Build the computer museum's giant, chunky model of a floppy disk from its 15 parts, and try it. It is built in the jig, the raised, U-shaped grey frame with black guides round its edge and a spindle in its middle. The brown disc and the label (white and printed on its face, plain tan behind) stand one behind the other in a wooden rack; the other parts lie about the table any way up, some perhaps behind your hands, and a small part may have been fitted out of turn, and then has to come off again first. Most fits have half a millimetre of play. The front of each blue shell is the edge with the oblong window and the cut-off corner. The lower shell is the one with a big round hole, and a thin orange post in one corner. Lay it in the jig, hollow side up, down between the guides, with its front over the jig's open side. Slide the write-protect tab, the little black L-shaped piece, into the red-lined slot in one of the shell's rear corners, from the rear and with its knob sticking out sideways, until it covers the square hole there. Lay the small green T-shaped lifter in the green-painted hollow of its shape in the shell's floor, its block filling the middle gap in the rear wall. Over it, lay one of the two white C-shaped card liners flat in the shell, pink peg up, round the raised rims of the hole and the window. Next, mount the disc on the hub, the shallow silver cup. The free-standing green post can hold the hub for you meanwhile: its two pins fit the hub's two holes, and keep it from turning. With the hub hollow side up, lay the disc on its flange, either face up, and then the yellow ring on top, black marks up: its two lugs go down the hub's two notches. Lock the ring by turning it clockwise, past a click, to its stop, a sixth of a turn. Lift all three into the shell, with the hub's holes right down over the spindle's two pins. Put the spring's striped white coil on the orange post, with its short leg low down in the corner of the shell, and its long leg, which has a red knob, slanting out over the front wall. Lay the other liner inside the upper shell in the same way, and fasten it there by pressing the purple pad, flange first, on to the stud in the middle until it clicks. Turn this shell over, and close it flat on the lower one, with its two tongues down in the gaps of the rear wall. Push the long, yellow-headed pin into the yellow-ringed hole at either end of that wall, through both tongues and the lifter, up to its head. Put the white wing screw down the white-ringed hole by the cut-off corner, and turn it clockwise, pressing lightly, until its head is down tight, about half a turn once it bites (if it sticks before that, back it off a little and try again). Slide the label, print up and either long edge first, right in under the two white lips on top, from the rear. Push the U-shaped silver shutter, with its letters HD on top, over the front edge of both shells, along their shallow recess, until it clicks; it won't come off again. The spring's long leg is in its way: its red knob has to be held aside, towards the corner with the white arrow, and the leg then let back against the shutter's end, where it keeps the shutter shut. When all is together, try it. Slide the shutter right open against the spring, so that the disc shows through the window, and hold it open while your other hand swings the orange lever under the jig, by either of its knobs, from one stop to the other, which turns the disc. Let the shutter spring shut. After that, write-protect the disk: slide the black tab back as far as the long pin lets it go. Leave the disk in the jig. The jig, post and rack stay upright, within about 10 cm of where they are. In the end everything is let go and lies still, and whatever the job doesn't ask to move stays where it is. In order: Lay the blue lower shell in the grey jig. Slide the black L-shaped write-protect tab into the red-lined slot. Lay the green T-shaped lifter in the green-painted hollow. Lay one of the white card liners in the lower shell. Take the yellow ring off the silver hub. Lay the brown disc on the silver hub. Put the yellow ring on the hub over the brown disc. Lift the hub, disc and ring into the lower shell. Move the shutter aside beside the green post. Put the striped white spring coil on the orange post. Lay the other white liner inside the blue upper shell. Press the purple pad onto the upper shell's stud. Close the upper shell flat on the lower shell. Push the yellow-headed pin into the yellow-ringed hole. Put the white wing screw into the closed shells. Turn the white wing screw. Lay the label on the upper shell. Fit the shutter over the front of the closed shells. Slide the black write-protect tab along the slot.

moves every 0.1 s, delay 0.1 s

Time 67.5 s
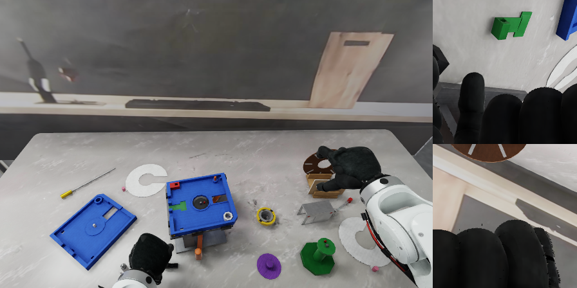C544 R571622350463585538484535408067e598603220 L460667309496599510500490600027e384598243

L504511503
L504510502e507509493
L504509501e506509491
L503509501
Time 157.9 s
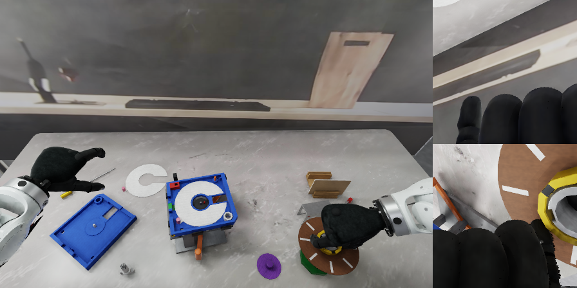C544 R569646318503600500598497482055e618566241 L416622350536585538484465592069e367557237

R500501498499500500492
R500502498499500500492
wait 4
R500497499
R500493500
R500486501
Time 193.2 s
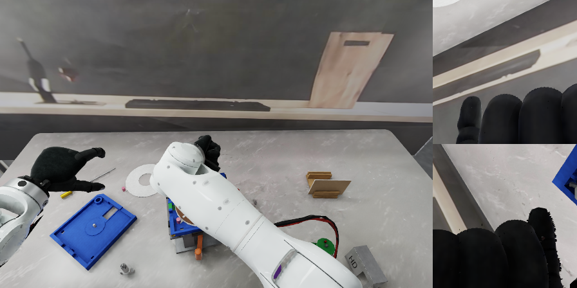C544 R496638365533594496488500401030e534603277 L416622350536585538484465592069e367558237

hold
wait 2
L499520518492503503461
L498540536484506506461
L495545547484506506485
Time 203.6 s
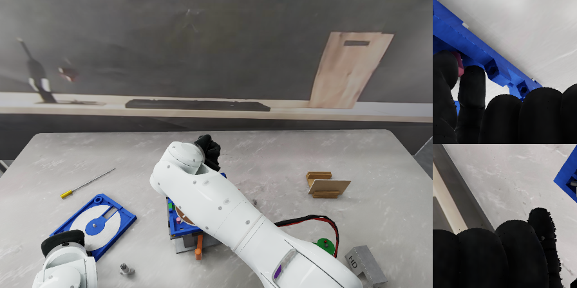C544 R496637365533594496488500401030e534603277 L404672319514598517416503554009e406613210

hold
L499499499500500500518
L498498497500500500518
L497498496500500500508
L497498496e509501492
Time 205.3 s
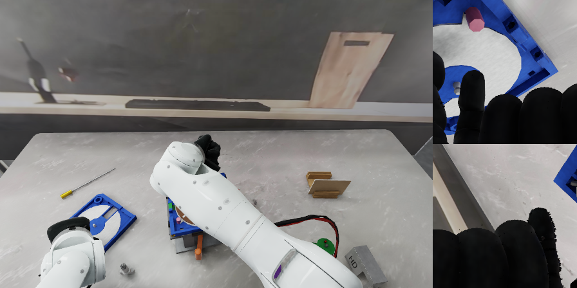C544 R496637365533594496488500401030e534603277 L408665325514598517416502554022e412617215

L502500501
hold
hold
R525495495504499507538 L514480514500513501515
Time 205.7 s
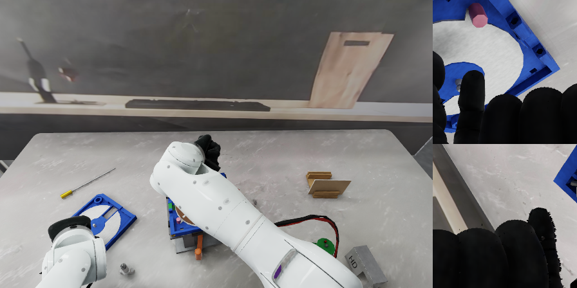C544 R496637365533594496488500401030e539605275 L408665325514598517416503554022e410617217

R550490490509498515538 L527460527501525501515
R565489486510499517518 L538449531503528502508
R561487484510498517500 L545453526502527502500
R561486484510498517500 L555461519501527502500
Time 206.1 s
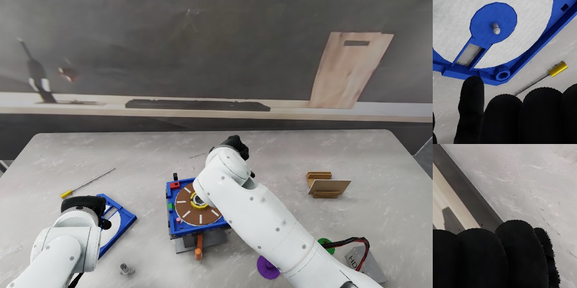C544 R514634362515599507490509401067e556612266 L420652334517598512437502577035e405615222

R564486484510499516500 L556464515502526502500
R565486485510500515500 L562470510501525501500
R565487485510500515500 L563472507502524501500
R566488485510499515500 L566477503502524501500
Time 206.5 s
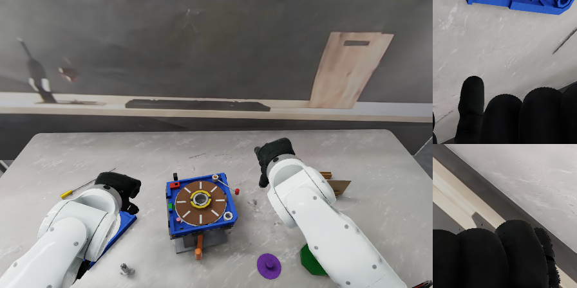C544 R541627356487596524489522403067e581612243 L446638339519598506473500596035e404615234

R568489485510500515500 L567481500501524501500
R568490485510500515500 L568486497500523501500
R569491484509500515500 L568489496501523501500
R545497490505501508500 L569494492501523501500
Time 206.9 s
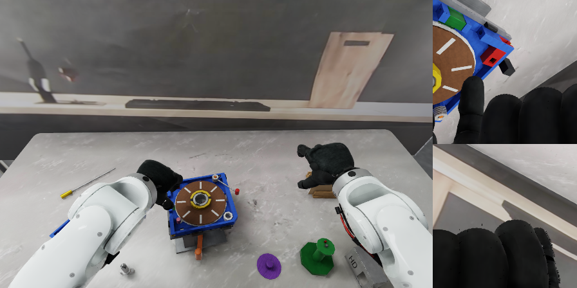C544 R562622351467587536486533407067e593607226 L470632338518598501501499600035e408616244

R521502496 L568497489501523501500
R502502498 L568503486500524501500
L566508484500524501500
L564515480500525501500
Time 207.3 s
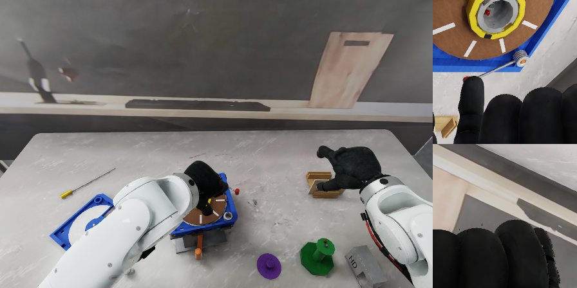C544 R571622350464585539483535408067e595605220 L500633332516599495538498592035e417617254

L562519477500525501500
L556528474500525502500
L552534472501526502500
L542543470500525502500
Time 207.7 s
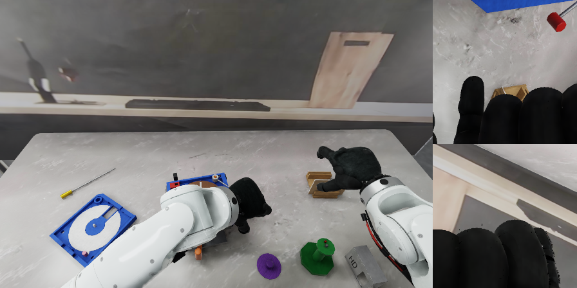C544 R571622349464585538483535408067e595605220 L524642322512599491569498572035e424616259

L536548468500525502500
L522553474500519503500
L512554480499513502500
L503534490499506502500
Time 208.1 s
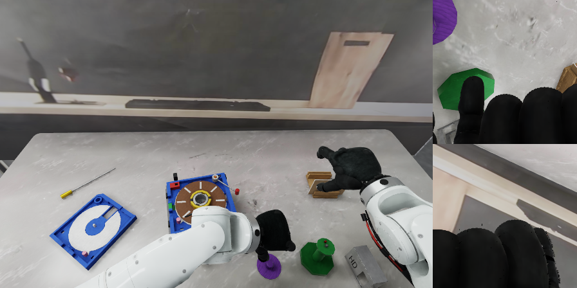C544 R571622349464585538483535408067e595605220 L535661312508599489586498551035e428616262

L500513496
hold
hold
hold
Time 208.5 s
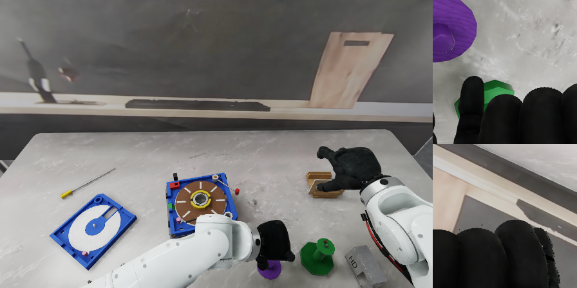C544 R571622349464585538483535408067e595605220 L535664311507599488587500549035e428616262

hold
L498509501
L498516502
L498515501
L499512500
L501510499
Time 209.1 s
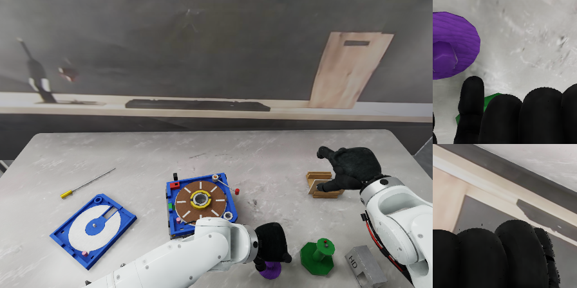C544 R571622349464585538483535408067e595605220 L534670312506599489587500549035e428616262

L500510499
L500509499
L500506499
L502504496500500500492
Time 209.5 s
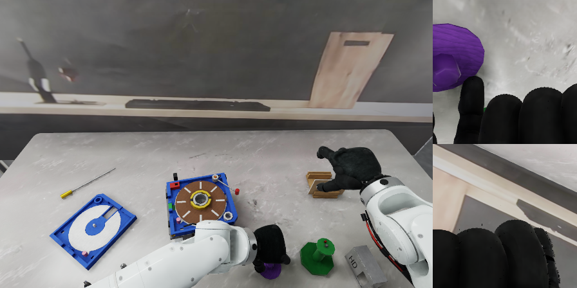C544 R571622349464585538483535408067e595605220 L534673312506599489587500550035e429616262

L503502495500500500492
L503502493500501500488
L503501494500500499492
L502501496500500499485
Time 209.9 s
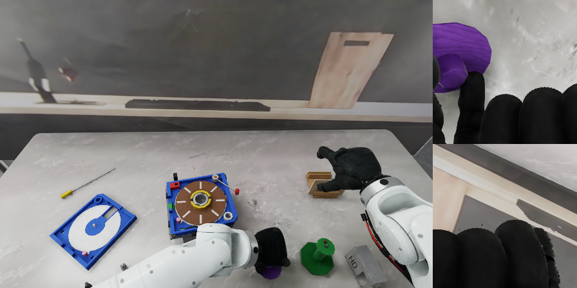C544 R571622349464585538483535408067e595605220 L535674310506599489587500550022e429616261

L501501498499500500489
L501500499500500500494
L500500499500500500494
L500500499500500500494
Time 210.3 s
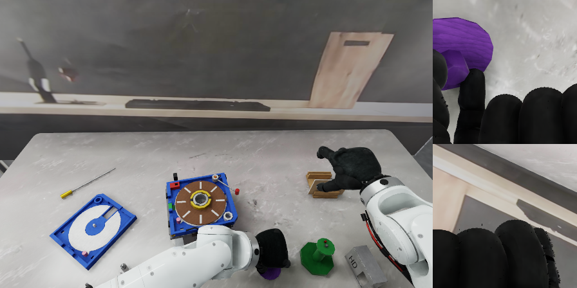C544 R571622349464585538483535408067e595605220 L535674310507599489587500550018e429617261

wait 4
L500486500
L499472500
L490451505500498499490
L478440508501495499490
L464438513502493499490
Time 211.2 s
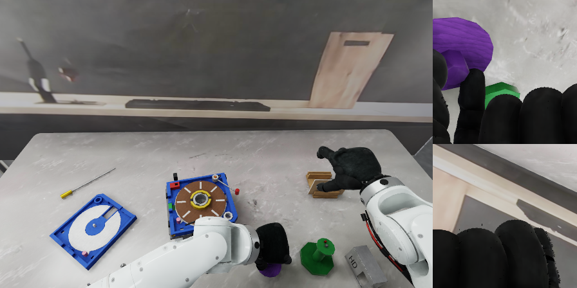C544 R571622349464585538483535408067e595605220 L530658310506599488585502552018e424616260

L456443512501494498490
L446453515502493499490
L442459516502493500490
L438467516501493500490
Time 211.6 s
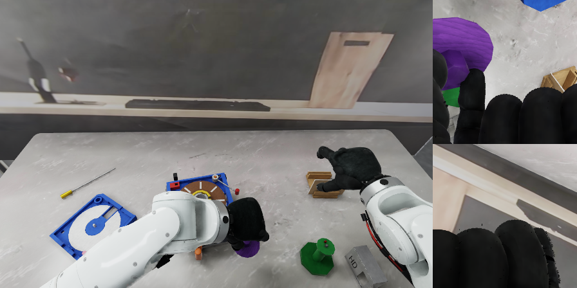C544 R571622349464585538483535408067e595605220 L510639314507599488581501559018e411612257

L435471519502493500490
L431479519502494500490
L430482518501494500490
L429489518501493501490
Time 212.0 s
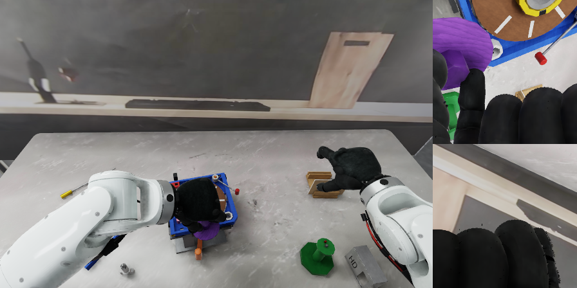C544 R571622349464585538483535408067e595605220 L484630320509599489576500565018e394604251

L429492519501493501490
L428499517500494500490
L427503518501493501490
L427510517500493501490e472464480
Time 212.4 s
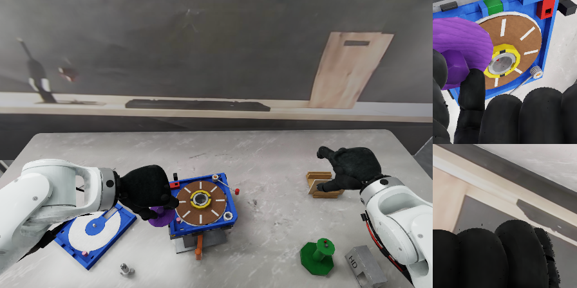C544 R571622349464585538483535408067e595605220 L457629327510599491571499571018e380593243

L428513516500493501490e477464484
L428520516500493502490
L432524515499493501490
L435533514499492500490
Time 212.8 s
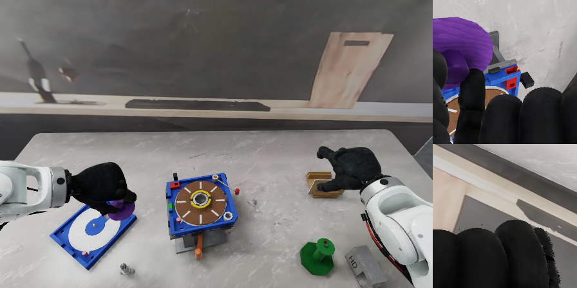C544 R571622349464585538483535408067e595605220 L430636333510599492565499576018e374583237

L438538514499492500490
L446548511499492500490e504506505
L454554510499492499490e507513509
L469555505499494499490
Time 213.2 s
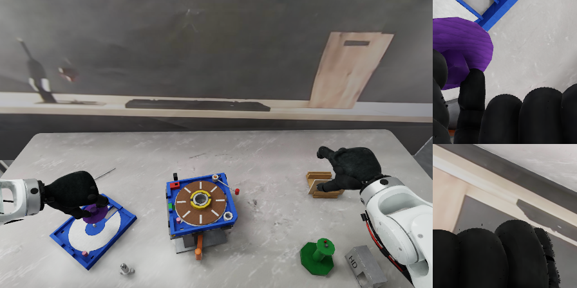C544 R571622349464585538483535408067e595605220 L408654338510599493557500582018e375585238

L482552504499495499490
L494530502
L499510501
L500498503
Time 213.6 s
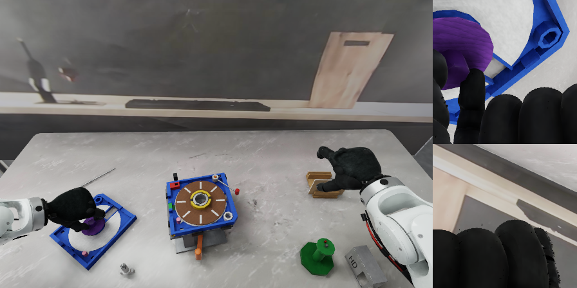C544 R571622349464585538483535408067e595605220 L403667339511599492553501585018e378590241

L500498502
L500499502
hold
hold
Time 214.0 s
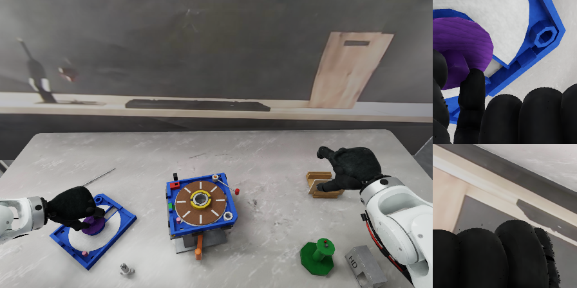C544 R571622349464585538483535408067e595605220 L403667339511599493553500585018e378591241

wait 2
L500502500
L499504499
L500505499
L500505499
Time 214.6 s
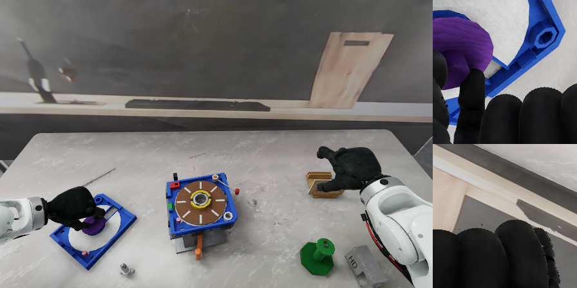C544 R571622349464585538483535408067e595605220 L403668339511599493553500585018e378591241

L500505500
L500505500
L500503499
hold
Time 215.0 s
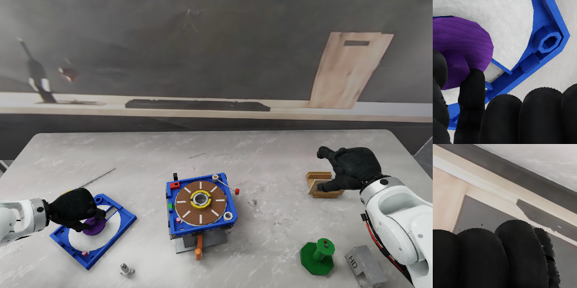C544 R571622349464585538483535408067e595605220 L403669339511599493553500585018e379592241

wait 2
L500503499
L500505500
L500506500
L500506499
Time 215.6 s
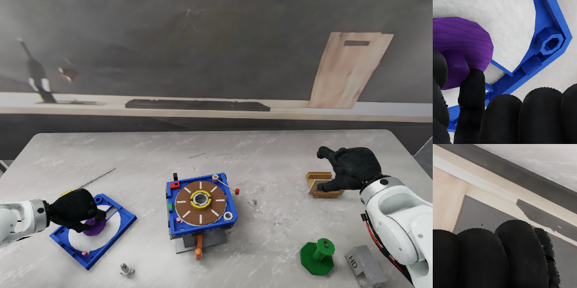C544 R571622349464585538483535408067e595605220 L403670339511599493553500585018e379592242

L500507499
L500507499
L501504500
L500504499
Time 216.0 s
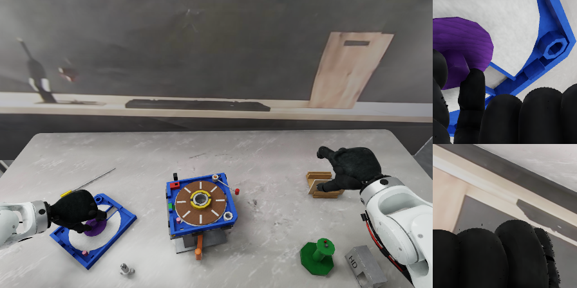C544 R571622349464585538483535408067e595605220 L403671340512599494553499585018e380593242

L500504498
L500504497
L500504497
L500504497
L500504497
L500504497
L500502498
L500501499
L500499499
L500498500500500500490
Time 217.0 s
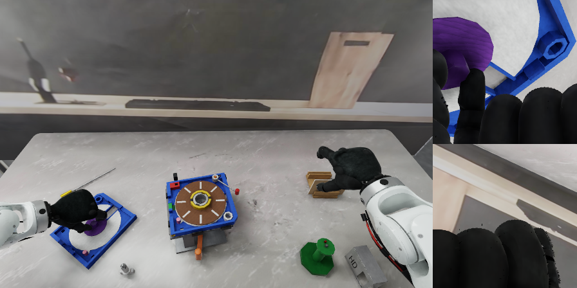C544 R571622349464585538483535408067e595605220 L403671340511599493553499585018e380593242

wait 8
L500501500
L500502500
L500502500500500500514
hold
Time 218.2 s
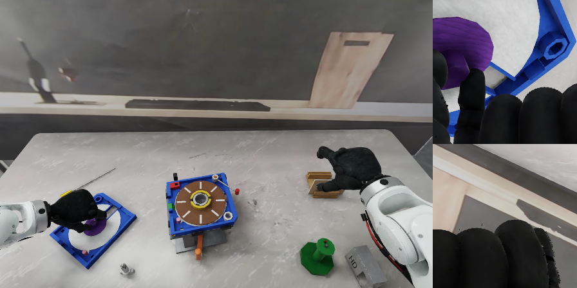C544 R571622349464585538483535408067e595605220 L403671340512599494553499585018e380593242

L501501500500500500496
L501501500500500500490
L501502499
hold
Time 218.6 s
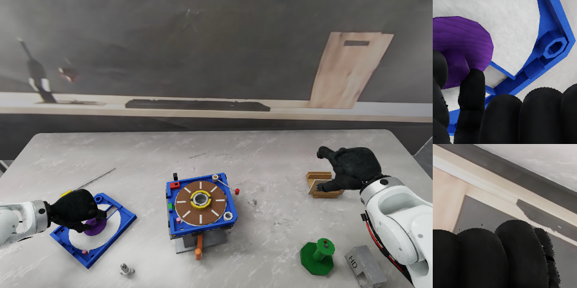C544 R571622349464585538483535408067e595605220 L403671340512599494553499585018e380593242

hold
hold
L499500500500500500517
L497499502500500500517
L496498503500500500508
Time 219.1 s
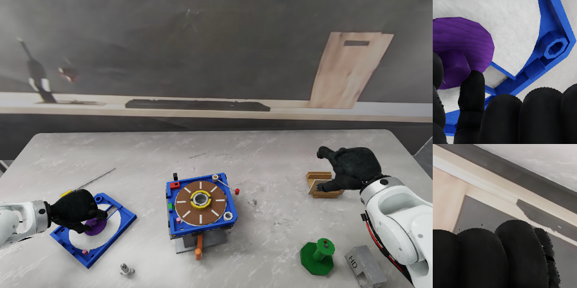C544 R571622349464585538483535408067e595605220 L403672340512599494553499585029e380593242

L495497504
L497489502
L499481501
L498476502
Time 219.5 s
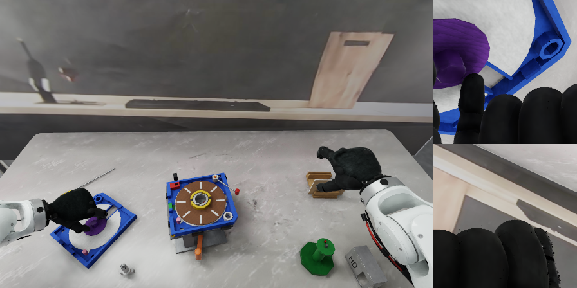C544 R571622349464585538483535408067e595605220 L402668340512599494553499585029e379592242

L498476501
L498485501
L498493501
L498498500
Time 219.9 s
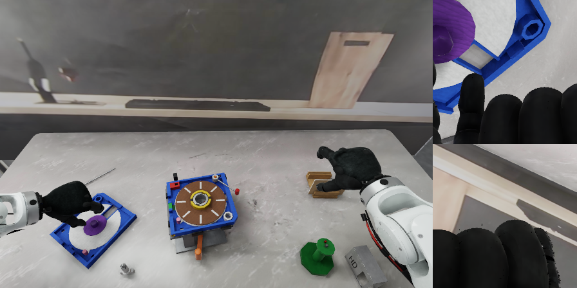C544 R571622349464585538483535408067e595605220 L402663340512599494553499585029e377589241

L498498501
L498498501
L498498501
L498498501
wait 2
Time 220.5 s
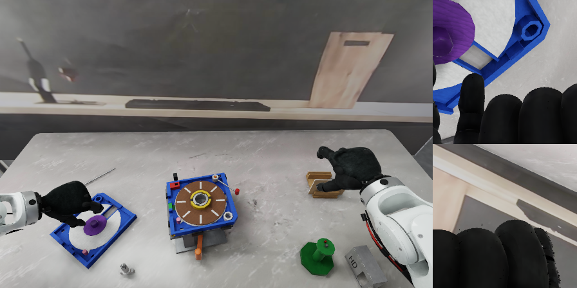C544 R571622349464585538483535408067e595605220 L401662341512599494553499585029e375586239

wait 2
L486491486501500503500
L472482472503500506500
L463483464503501508500
L466489460503501507500
L476511469501501506500
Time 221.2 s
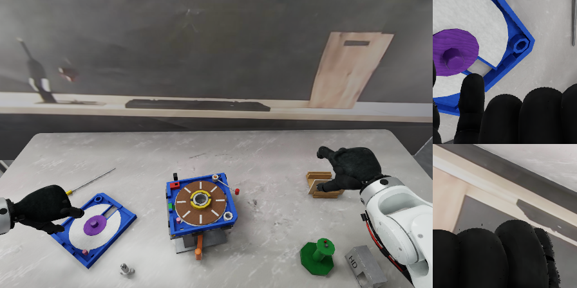C544 R571622349464585538483535408067e595605220 L389654330504600501552497585029e370575233

L486532477499502505500
L496524489
L498508497
hold
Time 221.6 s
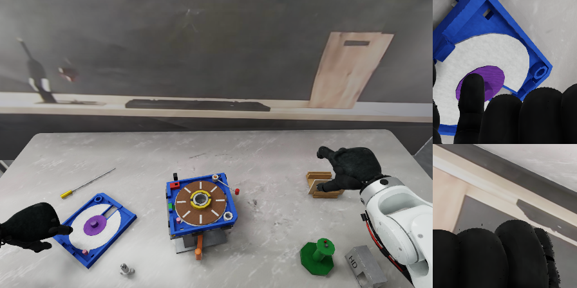C544 R571622349464585538483535408067e595605220 L385662324500600500553500584029e369571230

hold
hold
L501509500
L501516500
L502516499
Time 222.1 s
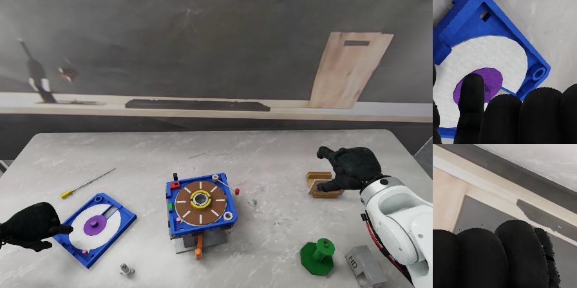C544 R571622349464585538483535408067e595605220 L385664325499600501554500584030e369573230

L501512500
L500510500
L500510500
L500509500
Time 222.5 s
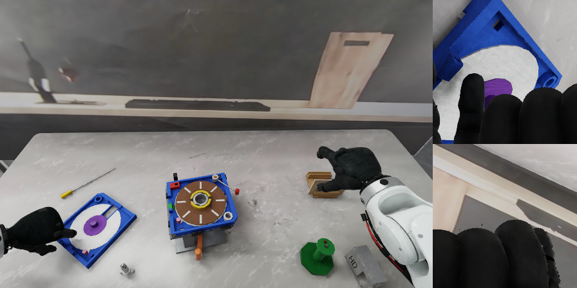C544 R571622349464585538483535408067e595605220 L385669324500600501554500584030e371578231

L501506500
L502504498499500500489
L504503497499500500489
L505503497499500500485
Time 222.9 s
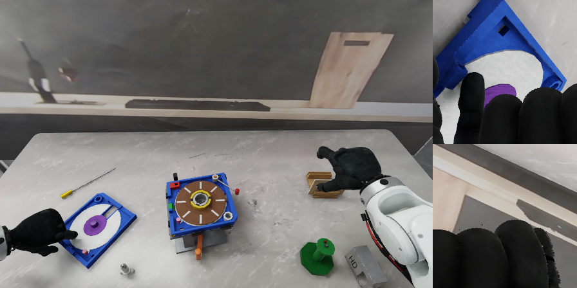C544 R571622349464585538483535408067e595605220 L386671324500600500553500584021e372580231

L505504496499500500491
L503503498500500500487
L502502498500500499491
L501501499
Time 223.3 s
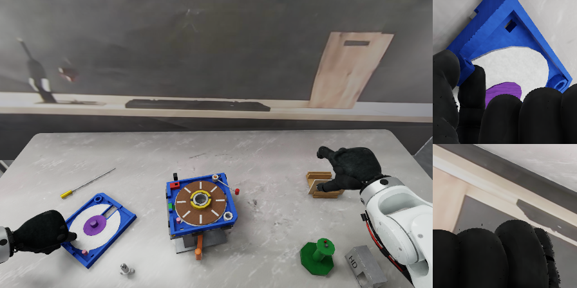C544 R571622349464585538483535408067e595605220 L387672324500600500553500584008e372580230

L500501498
L500501498
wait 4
L500490499
L500479499
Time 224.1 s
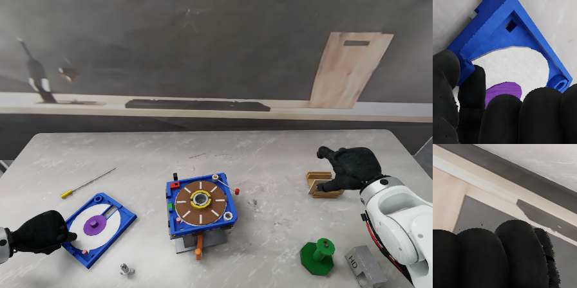C544 R571622349464585538483535408067e595605220 L387671323501600499553500585007e371578230

L499470503
L499468504
L500481502
L500493502
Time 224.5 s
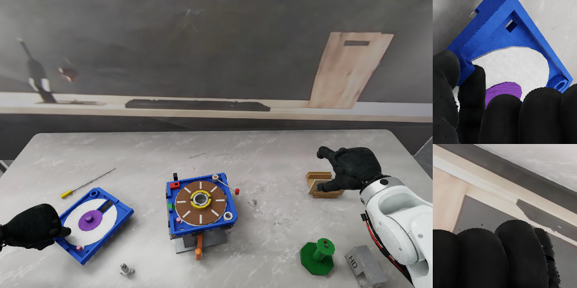C544 R571622349464585538483535408067e595605220 L387661323501600499553500585007e368570230

hold
L500498502
L500498503
L500498503
L500498503
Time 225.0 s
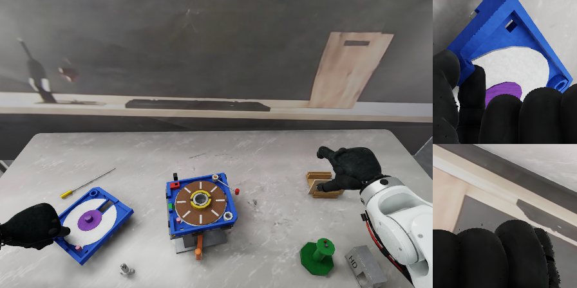C544 R571622349464585538483535408067e595605220 L387661323501600499554500584007e368568230

hold
hold
L507480503493493494496
L514461504486485487496
L517452506485485485496
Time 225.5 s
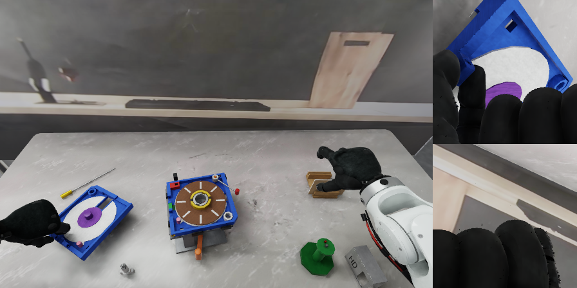C544 R571622349464585538483535408067e595605220 L390653325513599491542503591007e367561233

L519459502484487485496
L517465499483489485496
L518465499484488482496
L518463504486488481496
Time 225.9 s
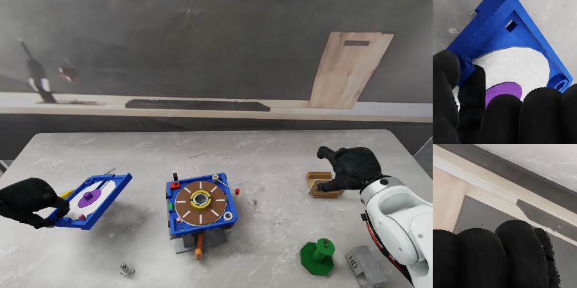C544 R571622349464585538483535408067e595605220 L398636326541587474526516595007e367544241

L519466504486489481496
L520467506486490479496
L520469506486490479496
L520473506485491479496
